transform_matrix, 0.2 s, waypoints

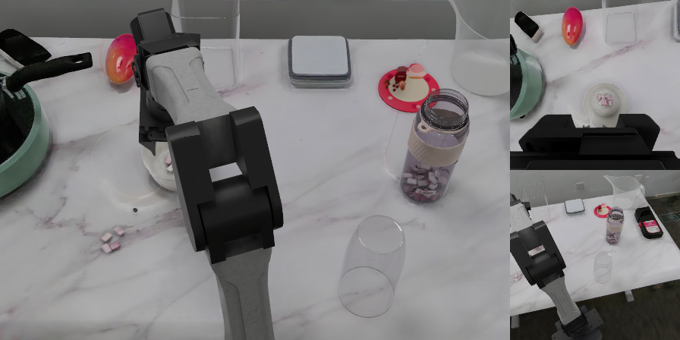R 422 19 101, 42 2 -91, -25 -96 -14, 25. Camera -285 103 941, 59 -19 -79, -31 -95 0
matrix: 0.871 -0.246 0.424 0.422 -0.281 -0.960 0.020 0.019 0.402 -0.137 -0.905 0.101; gripper: 0.025

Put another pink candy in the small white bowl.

matrix: 0.703 -0.649 0.289 0.394 -0.684 -0.729 0.028 0.055 0.193 -0.218 -0.957 0.127; gripper: 0.026
